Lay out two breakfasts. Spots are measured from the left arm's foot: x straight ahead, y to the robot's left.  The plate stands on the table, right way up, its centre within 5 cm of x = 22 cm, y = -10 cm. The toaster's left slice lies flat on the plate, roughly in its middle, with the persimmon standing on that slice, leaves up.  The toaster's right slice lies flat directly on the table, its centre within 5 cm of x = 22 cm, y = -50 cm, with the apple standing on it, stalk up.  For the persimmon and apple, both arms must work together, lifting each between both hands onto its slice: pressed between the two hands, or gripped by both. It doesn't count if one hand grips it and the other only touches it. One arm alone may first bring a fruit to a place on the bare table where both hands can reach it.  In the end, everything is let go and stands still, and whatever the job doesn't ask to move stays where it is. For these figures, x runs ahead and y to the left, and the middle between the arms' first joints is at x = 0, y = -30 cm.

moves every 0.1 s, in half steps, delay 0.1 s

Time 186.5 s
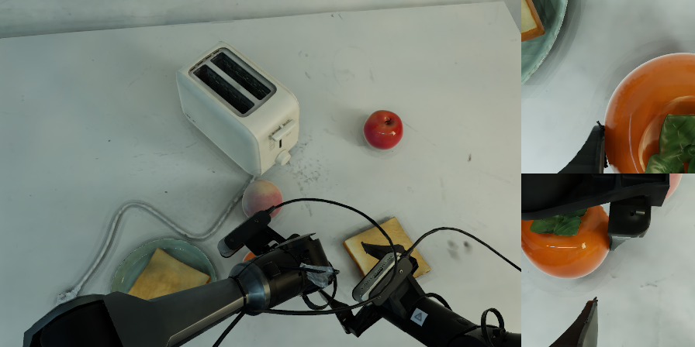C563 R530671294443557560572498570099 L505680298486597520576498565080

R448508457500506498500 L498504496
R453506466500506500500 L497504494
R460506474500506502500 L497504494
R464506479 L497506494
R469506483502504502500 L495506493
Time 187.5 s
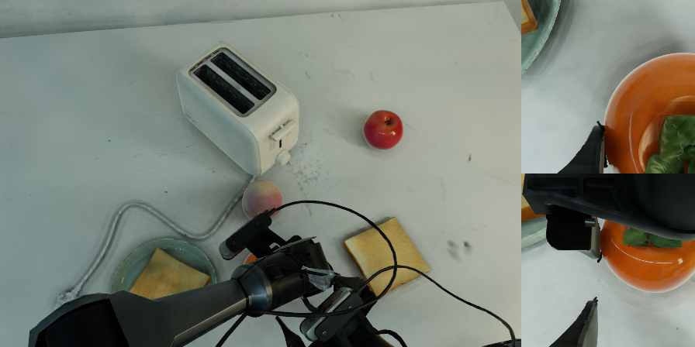C563 R515674284447558562576499565099 L505681298487597520576497565080

R485504489 L497504494
R491502491 L497504494
R495500493 L497504494
R498500496 L496504496
L496504496
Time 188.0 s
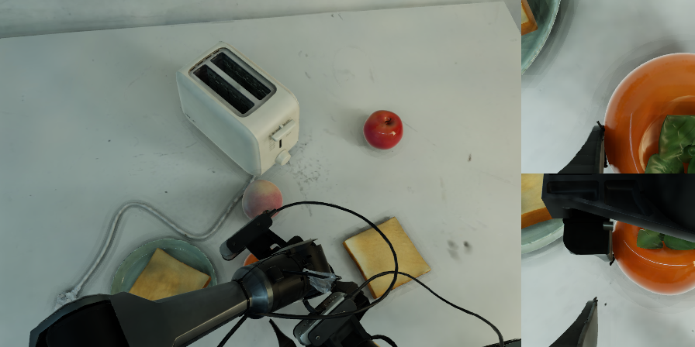C563 R513675283447557563577500564099 L505681298486597521576497565080

L496504496
L496504496
L496504496
L496504496
L496504496
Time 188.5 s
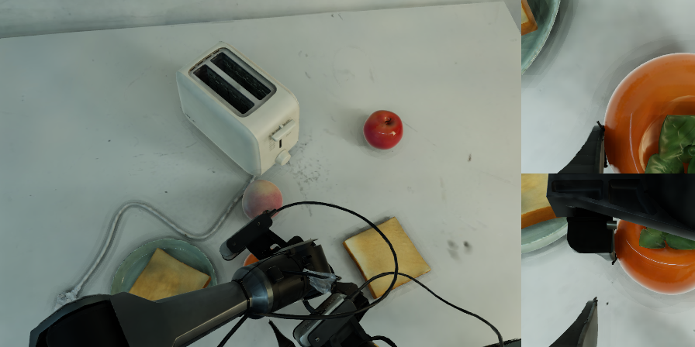C563 R513674282447557563576500564099 L505681298486597521576497565080

L496504496
L496504496
L496504496
L496504496
L498504496
L498504498
L498504498
L498504498
L498504498
L498504498
L498504498
L498502498
L498502498
L498504498498498502520
L498502498498498502520
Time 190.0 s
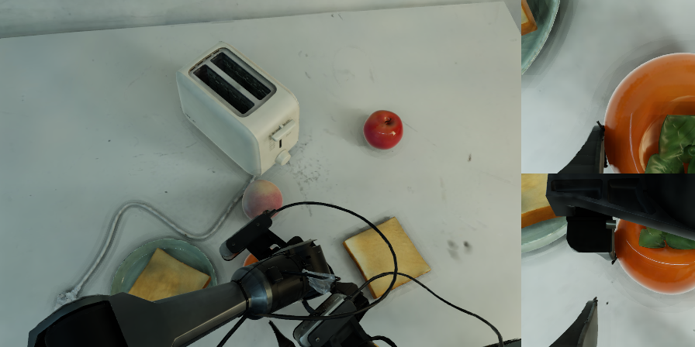C563 R513674282447557563576500565099 L505681297486597521576497564084

L500500500500498500512
L508488505
L509486507
L511484509503498494500
L511484509503498494500
L511484509503498494500
R495504508 L509484511499498492500
R489508515 L507484515497498490500
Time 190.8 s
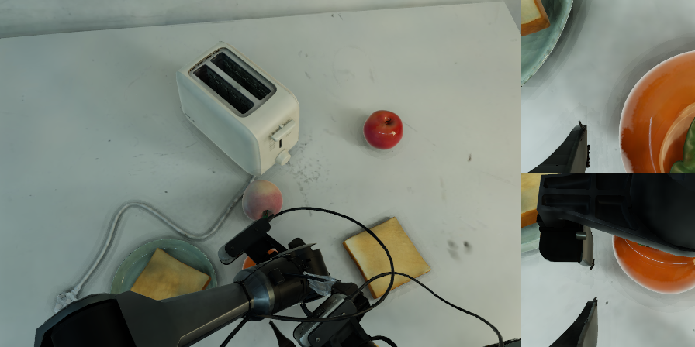C563 R513675282447557563576499565099 L504683296484597519576500564099

R479514530 L504486518488500481500
R472518538 L502484524482500476500
R473514528 L502482520486500479500
R472512521496502504500 L502482520488500479500
R472512520496502504500 L502482520488500479500
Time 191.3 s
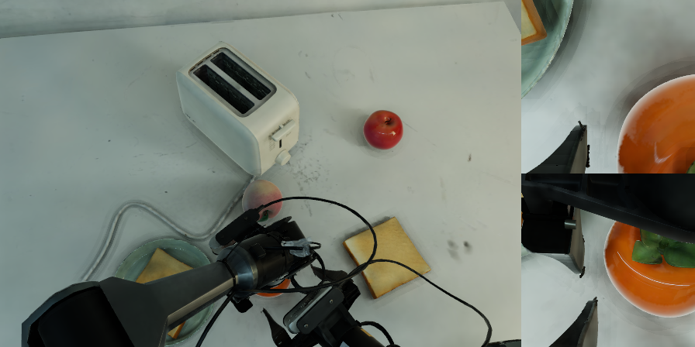C563 R510678288447556564575496566099 L502684298492599508576501565099

R474512522495502506500 L502482518488502479500
R481508514495502506500 L504482516492500483500
R483506512496502504500 L507482515499500488500
R483506512 L507480513503500492500
R483506514 L509480513505500492500
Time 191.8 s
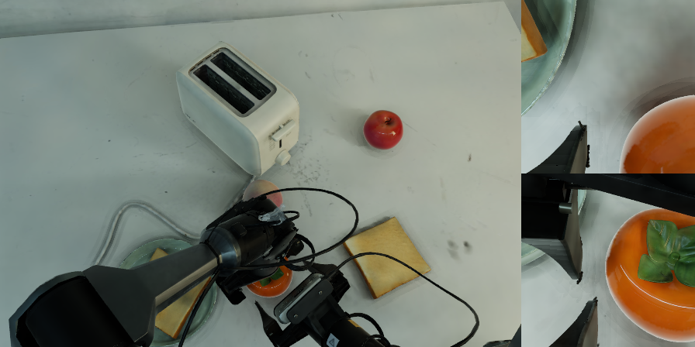C563 R507680291447556564576497565099 L501685299499600498576502565099

R485504511 L509480513505500494500
R485504511496502504500 L509480513505500494500
R483504512496502504500 L509480513505500494500
R485504511496502504500 L509480513505500494500
R489500505496502504495 L509480513505500492495
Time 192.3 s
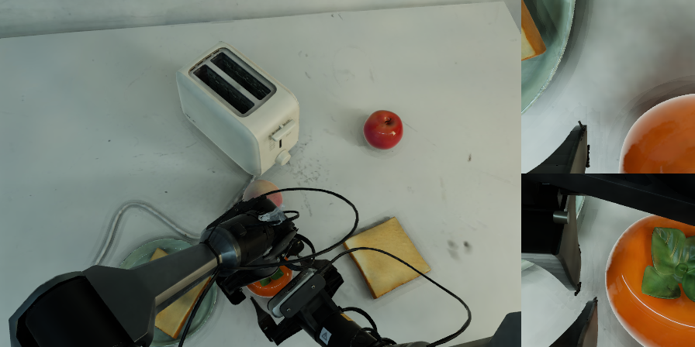C563 R505682293447557563575497566099 L501684299499600498576502565099

R494498503496502504495 L509480515505498492495
R494498503496502504492 L509480513505498492492
R494498503496502504492 L509480513505500494492
R494498501496504504492 L509480513505500494492
R496498504498504504492 L507480513505500494492
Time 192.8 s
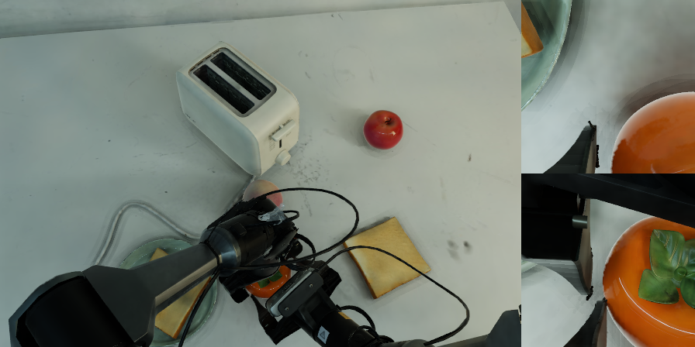C563 R504682293447557563575497566088 L501684299500600498576501565088

R496498504498504504492 L507482513505500494492
R497498506498504504492 L505482511504500496492
R499496506498506504492 L503482508504500496492
R499496506498506504492 L501482508502500498492
R499496508498506504492 L501482508502498498495
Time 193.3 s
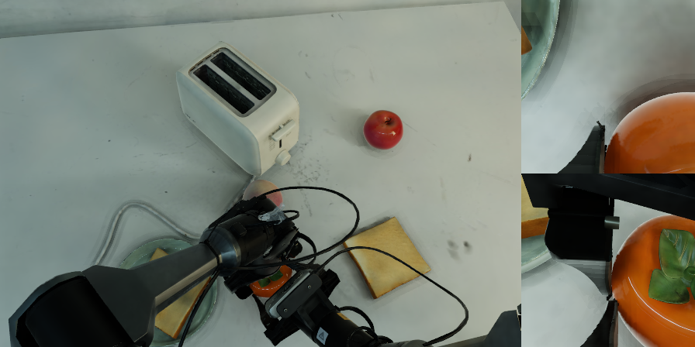C563 R503682293446557562574497567077 L502684300502600500576499565080

R499496508498506504492 L501482508502498498495
R499496508498506504492 L501482508502500498506
R499496508498506504495 L501482508
R499496506498506504506 L501482508
R499496506498506504500 L501482508
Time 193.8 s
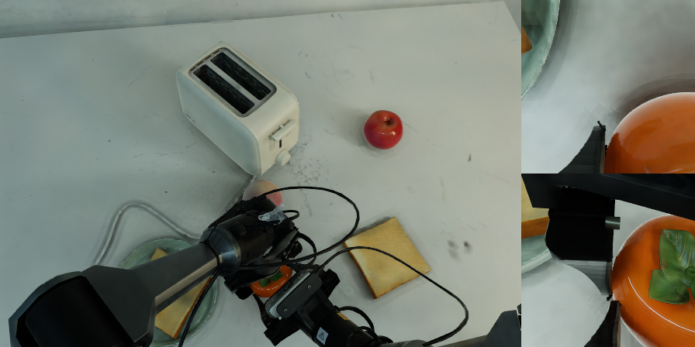C563 R503682293446557562574497567075 L502684300502600500576499565080

R499496506498504504500 L499482508
R499498506 L501482508
R501498506 L501484508
R501498506 L503484506
R504500504 L503486506
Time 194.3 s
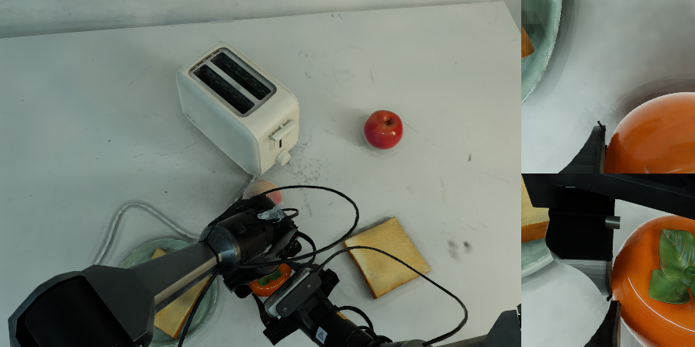C563 R503682293446556562575498567075 L502684300501600499576500565080

R504500504 L503486506
R504500504 L503486506
R504500504 L503486506
R504500504 L503486506
R504500504 L503486506
R504502502 L504488504
R502502502 L504490504
R504502502 L504490504
R504502500 L504490504
R504502500 L504490504
R504502500 L504490502
R502504500 L504490502
R502504500 L504492502
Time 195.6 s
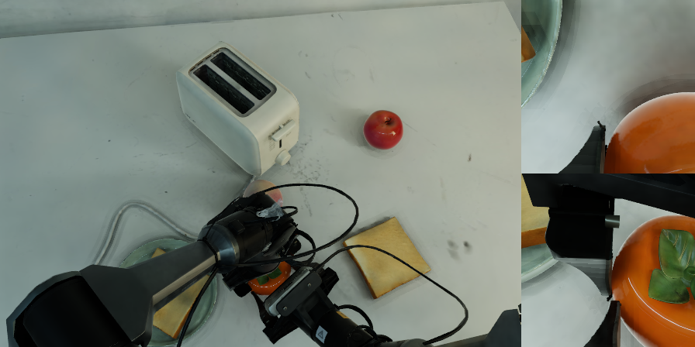C563 R503681294445555563575498567075 L501683300501600499576500565080

R502504500 L504494502
R504506500 L504494502
R504506500 L504494502
R504506500 L504494502
R504506500 L506494503
R504506498 L506494503
R504506498 L504496500
R504506498 L504496500
R504506498 L504496500
R502500500 L502494500
R500496500500500500500 L500494500
R496478500 L494476499500500500500
R490462499500498500500 L488460497
R468452495498494500500 L465452493500496500500
R446452493498492498500 L445452491500492500500
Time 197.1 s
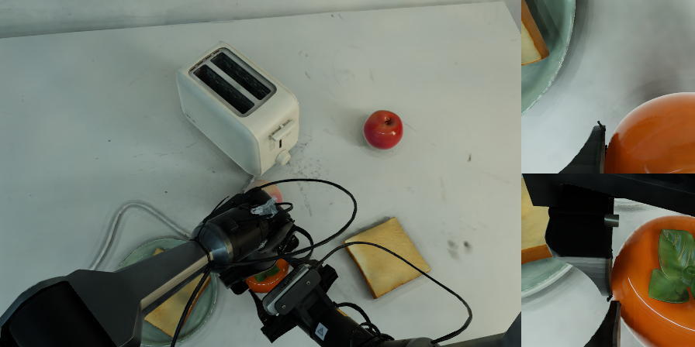C563 R500675294444554563573498568075 L499677301501600500575499566080

R454468494498492498500 L453468492498492500500
R447480491498492498500 L445482489498492500500
R437488488498488498500 L435490486498488500500
R443492491498490498500 L443494487498490500500
R439496490498490498500 L437500486498490500500
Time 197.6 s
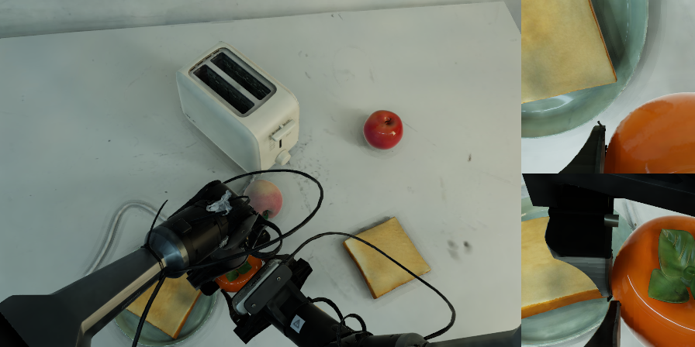C563 R489669292440554559569498572075 L487671299501600500571499571080

R431500490498488498500 L429504487498488500500
R440502492500490498500 L441506488498490500500
R438506492500490498500 L439510488500490500500
R432508492500488498500 L431512488500488500500
R442508495500490496500 L441512488498492500500
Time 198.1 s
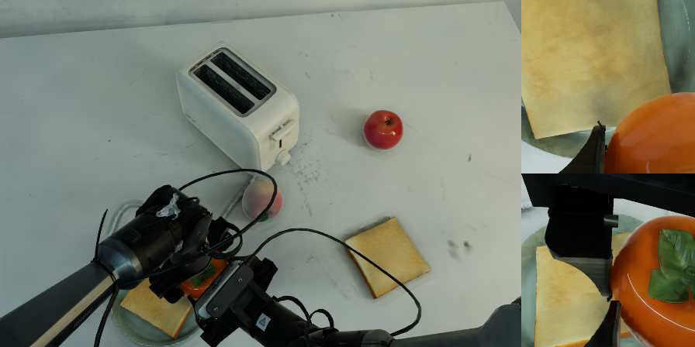C563 R476668290435554553563499578075 L473670296500600499565500576080

R444512497500490496500 L443516491498492500500
R442514497502490496500 L440518492500490500500
R442518497502490496500 L443524491500492500500
R450522497502492498500 L448526493500492500500
R462524500502494498500 L462528496
